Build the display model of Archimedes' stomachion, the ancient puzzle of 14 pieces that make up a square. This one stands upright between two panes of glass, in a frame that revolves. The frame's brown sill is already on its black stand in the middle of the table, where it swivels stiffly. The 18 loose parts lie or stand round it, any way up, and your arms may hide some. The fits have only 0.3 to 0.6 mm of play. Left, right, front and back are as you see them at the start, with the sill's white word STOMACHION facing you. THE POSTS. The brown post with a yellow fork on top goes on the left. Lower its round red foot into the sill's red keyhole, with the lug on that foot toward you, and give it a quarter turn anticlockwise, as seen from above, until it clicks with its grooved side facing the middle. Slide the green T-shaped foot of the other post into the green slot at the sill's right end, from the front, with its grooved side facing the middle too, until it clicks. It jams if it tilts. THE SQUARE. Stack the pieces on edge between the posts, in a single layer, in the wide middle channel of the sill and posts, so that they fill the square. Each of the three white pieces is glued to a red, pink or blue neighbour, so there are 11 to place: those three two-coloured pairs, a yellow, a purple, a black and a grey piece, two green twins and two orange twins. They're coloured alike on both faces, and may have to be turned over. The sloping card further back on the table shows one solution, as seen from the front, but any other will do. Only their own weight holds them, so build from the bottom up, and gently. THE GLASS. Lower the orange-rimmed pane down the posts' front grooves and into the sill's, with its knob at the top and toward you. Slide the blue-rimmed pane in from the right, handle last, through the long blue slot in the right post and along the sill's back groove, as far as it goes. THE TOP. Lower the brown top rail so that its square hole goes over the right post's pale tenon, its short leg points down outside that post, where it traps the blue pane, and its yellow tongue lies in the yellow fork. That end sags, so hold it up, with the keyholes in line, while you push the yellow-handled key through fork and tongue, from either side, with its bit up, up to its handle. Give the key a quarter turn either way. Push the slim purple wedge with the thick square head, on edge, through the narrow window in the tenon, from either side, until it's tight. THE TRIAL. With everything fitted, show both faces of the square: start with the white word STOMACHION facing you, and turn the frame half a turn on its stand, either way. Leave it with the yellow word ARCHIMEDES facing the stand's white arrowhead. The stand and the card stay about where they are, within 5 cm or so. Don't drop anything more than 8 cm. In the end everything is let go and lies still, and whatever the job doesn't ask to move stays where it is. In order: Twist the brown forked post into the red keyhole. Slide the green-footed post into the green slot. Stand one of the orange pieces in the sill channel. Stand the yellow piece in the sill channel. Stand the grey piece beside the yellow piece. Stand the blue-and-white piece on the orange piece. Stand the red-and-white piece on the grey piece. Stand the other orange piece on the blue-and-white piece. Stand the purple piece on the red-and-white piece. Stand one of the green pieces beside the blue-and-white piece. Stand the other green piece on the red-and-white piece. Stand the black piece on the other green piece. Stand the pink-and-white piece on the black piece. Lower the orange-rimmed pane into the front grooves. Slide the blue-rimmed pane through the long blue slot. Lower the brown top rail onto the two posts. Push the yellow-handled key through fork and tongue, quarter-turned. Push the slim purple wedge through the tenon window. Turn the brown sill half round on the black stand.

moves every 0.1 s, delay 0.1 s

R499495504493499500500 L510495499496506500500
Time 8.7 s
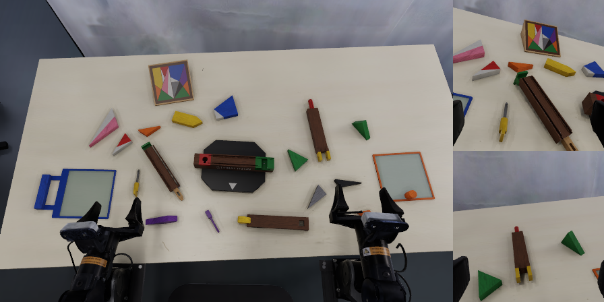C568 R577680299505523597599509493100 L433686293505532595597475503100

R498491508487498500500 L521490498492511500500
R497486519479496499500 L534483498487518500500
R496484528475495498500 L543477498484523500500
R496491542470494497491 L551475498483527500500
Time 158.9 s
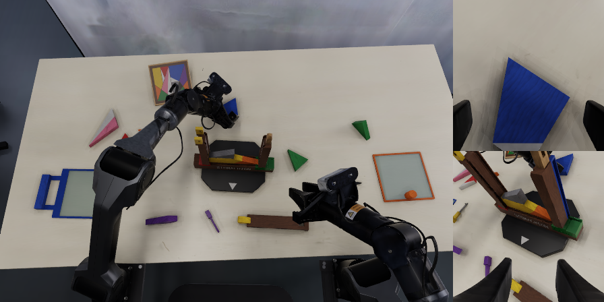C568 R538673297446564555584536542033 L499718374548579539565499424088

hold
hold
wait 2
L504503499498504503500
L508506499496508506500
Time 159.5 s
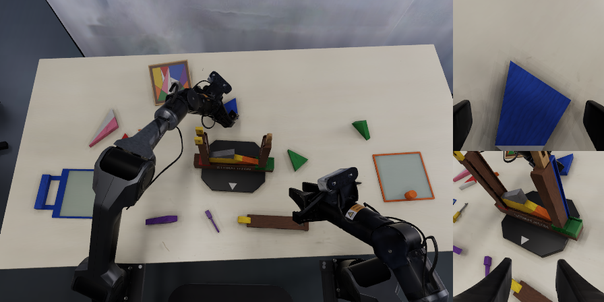C568 R538673297446564555584536542033 L499717375548578540564500424088

L511512498495511508500
L510521494493511508500
L509525492493509508500
L507524492494506506500
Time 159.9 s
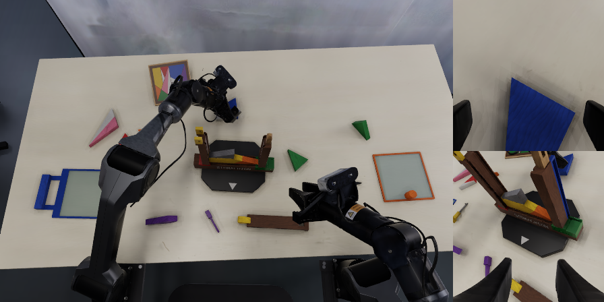C568 R538673297446564555584536542033 L502716378548580535557502418088

L506521493495503504500
L505519495496502503500
L504518496496501502500
L503518496496501502500
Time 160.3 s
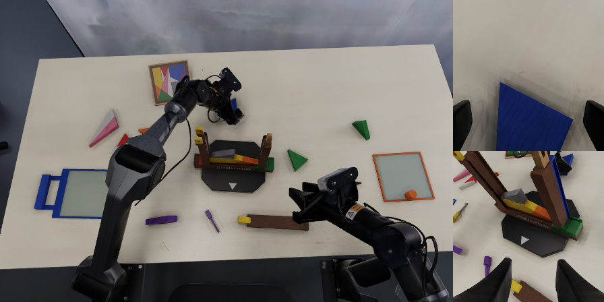C568 R538673297446564555584536542033 L504720378547582532555502416088

L502517494497501502500
L502514493497501502460
L501512493497501502460
L501512493497501502460
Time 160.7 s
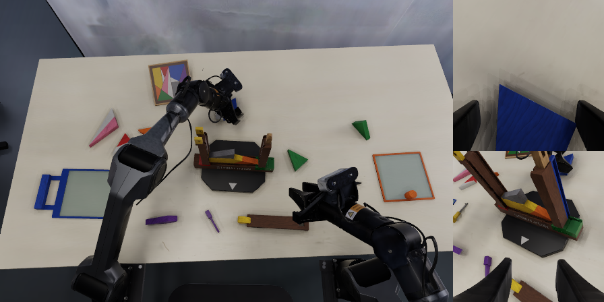C568 R538673297446564555584536542033 L505721378547582532555501416064

L501512494497501502460
L500512494497501502460
L499511495497501502475
L498511495497501502494
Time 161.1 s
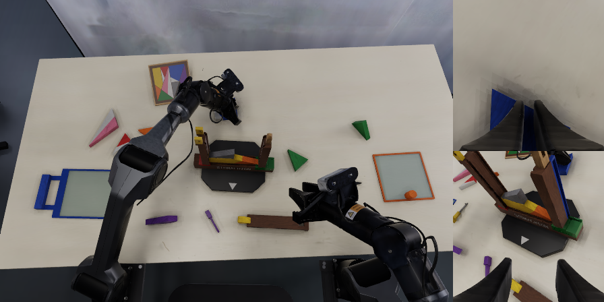C568 R538673297446564555584536542033 L506721378547582532554501416003

L497511495497500502500
L497510495497500502500
L498509496498500502500
L498509496
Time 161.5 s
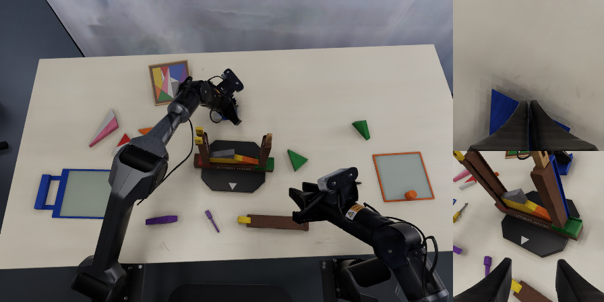C568 R538673297446564555584536542033 L506721378547582531555501416000

L498508497
L498507497
L499507496
L499507497
L499507497
L499507497
L499507497
L499507497498501501540
L499507497498501501540
L499507497499501501540
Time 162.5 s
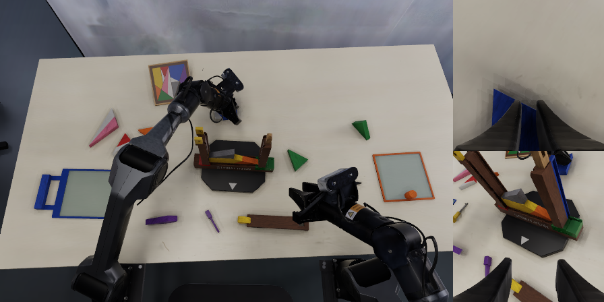C568 R538673297446564555584536542033 L505721379547582532555502416020

L500507495498501501540
L501507494498501501540
L501505495498501501529
L500499498500500500512
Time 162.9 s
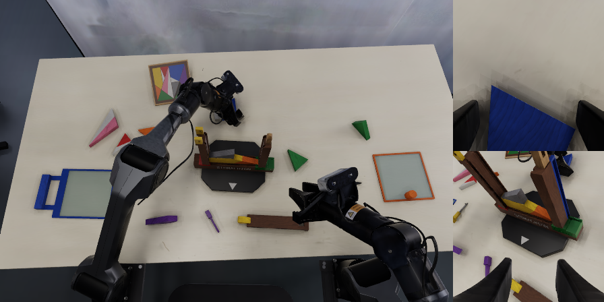C568 R538673297446564555584536542033 L505725377546584530554500416080

L500500500500500500500
L500500500
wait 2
L496489499
L492479497501499499500
L487471494
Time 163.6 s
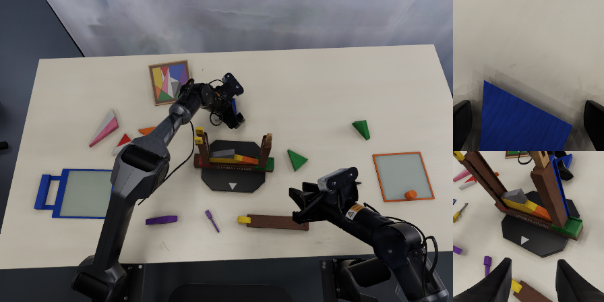C568 R538673297446564555584536542033 L505725376545585528554500416087

L484461495502499498500
L486456499504499496500
L489452503506498495500
L495458508507498495500
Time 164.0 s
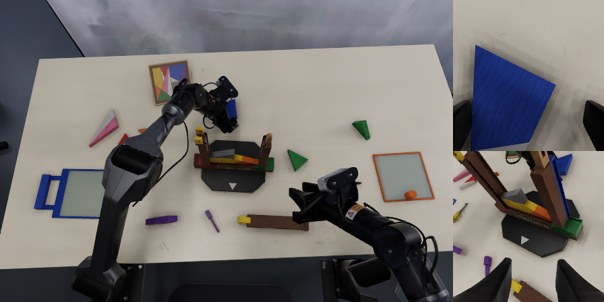C568 R538673297446564555584536542033 L500722370543587524553497415087

L500466510506498495500
L502472510506498495500
L502474510505498496500
L502474510505498496500
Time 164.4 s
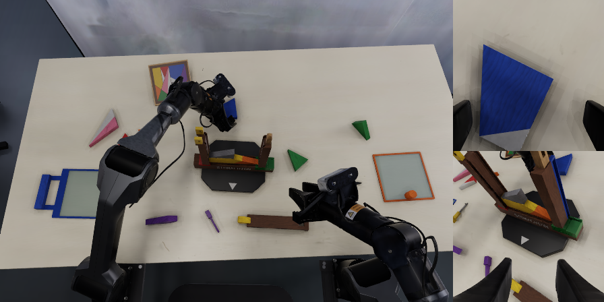C568 R538673297446564555584536542033 L498719370544587524553497415087

L503473511506498495500
L503475510506498496500
L502481509505499497500
L502490507503499498500
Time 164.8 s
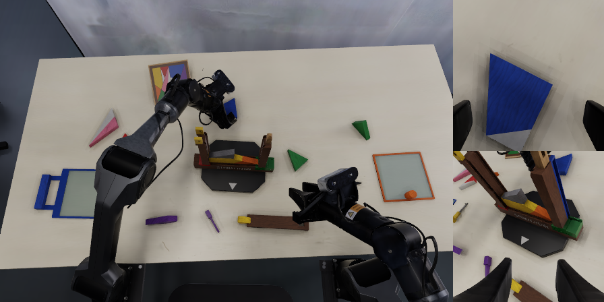C568 R538673297446564555584536542033 L499715371545585527554498416087

L501497505
L500499503
hold
hold
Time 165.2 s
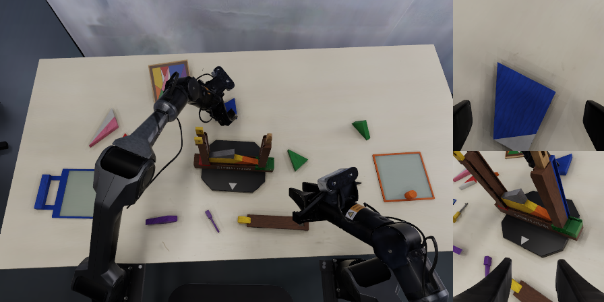C568 R538673297446564555584536542033 L499713373546584529554499416087

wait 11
L503508502
L507515505500501501500
L510520506
L511521504
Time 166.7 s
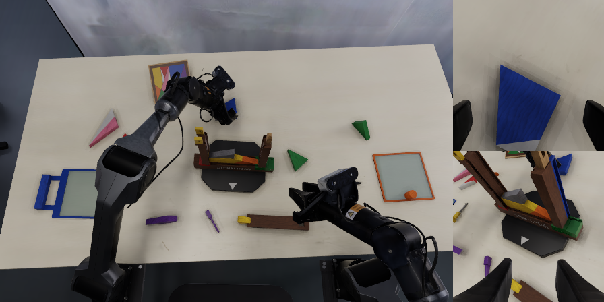C568 R538673297446564555584536542033 L499715374546583530555499416087

L511519502
L510514501
L508509500
L507507500
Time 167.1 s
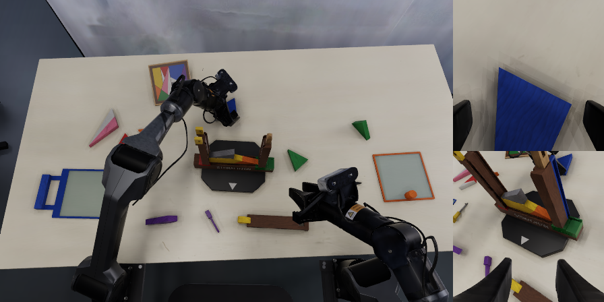C568 R538673297446564555584536542033 L501721376546584529554499416087

L507507500
L507508501
L508509500
L508509500
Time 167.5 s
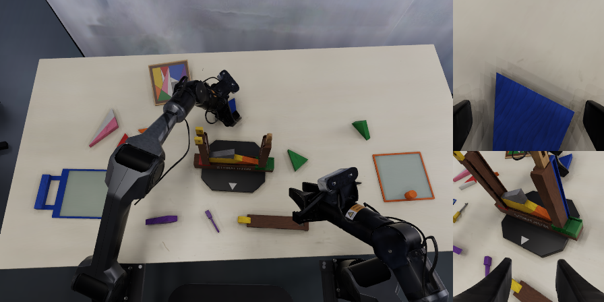C568 R538673297446564555584536542033 L503722377546584529554500416087

L506506499500501501460
L505504498500501501460
L503502497500501501460
L503502497500501501460
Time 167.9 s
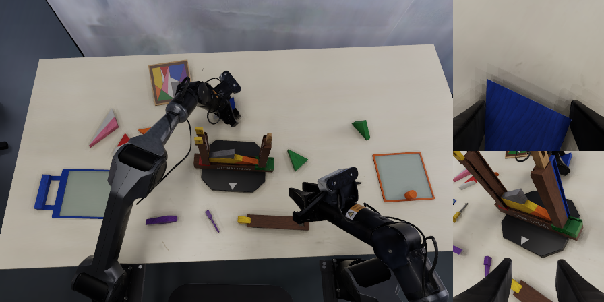C568 R538673297446564555584536542033 L504724377547583529554500416064

L503502497500501501460
L503502497500501501460
L502502498
L501501498
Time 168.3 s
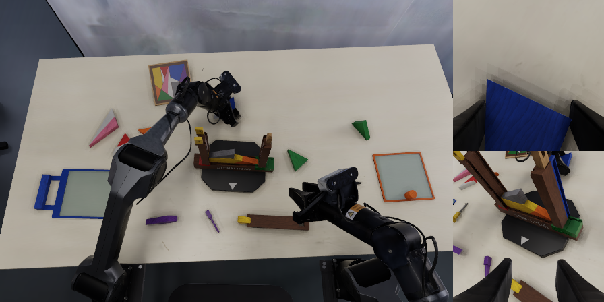C568 R538673297446564555584536542033 L504724377547584529553500415064

L501501498
L501502498
L501502499
hold
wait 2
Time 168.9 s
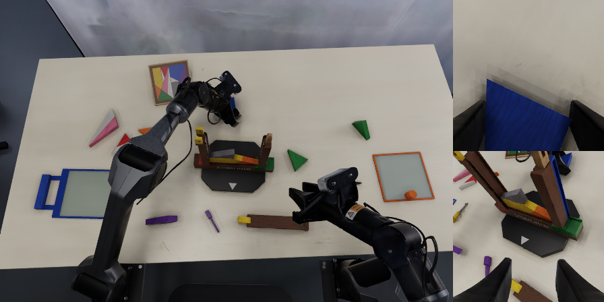C568 R538673297446564555584536542033 L504724377546584529553500415064

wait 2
L500492500
L500483500
L500474500
L499466501500499499490
L498452502
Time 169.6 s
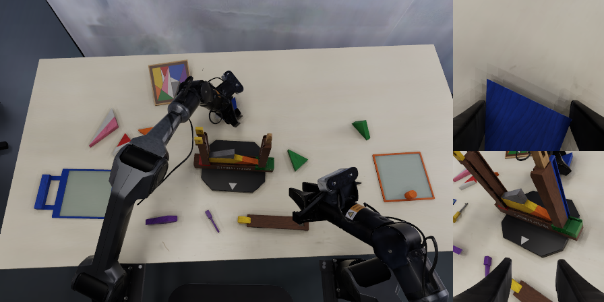C568 R538673297446564555584536542033 L505722376545585528553500415064

L498440503502499498490
L500429493500500496490
L501424483498499494490
L503426468495499492490
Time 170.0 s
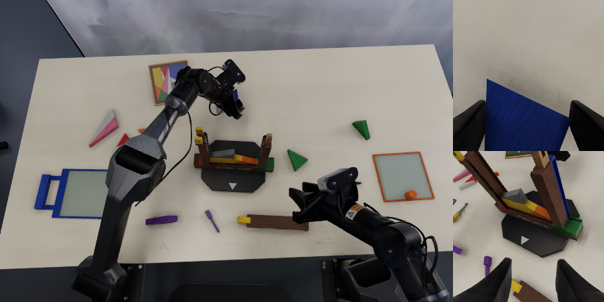C568 R538673297446564555584536542033 L506707375547584527553498415064

L505429457492499490490
L507437446490499488490
L508443439488500487490
L507448435487500487490
